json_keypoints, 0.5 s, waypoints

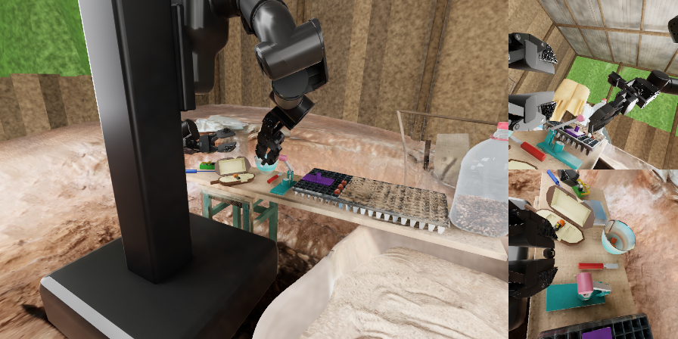R 203 -169 141, 49 41 -77, 3 -89 -45, 16. L 261 25 189, 19 -95 26, -30 -31 -90, 29. Camera -701 -649 447, 82 48 -32, 51 -86 0
{"right": {"points": [144.6, -218.1, 233.7, 202.5, -152.8, 149.4, 203.6, -185.1, 132.9]}, "left": {"points": [238.3, 138.7, 158.0, 254.0, 17.5, 167.1, 268.8, 32.7, 211.6]}}

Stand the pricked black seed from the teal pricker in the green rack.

{"right": {"points": [226.7, -187.6, 249.1, 244.6, -88.6, 183.0, 243.1, -100.9, 167.3]}, "left": {"points": [238.3, 139.9, 156.9, 254.2, 18.6, 165.2, 269.2, 34.0, 210.4]}}
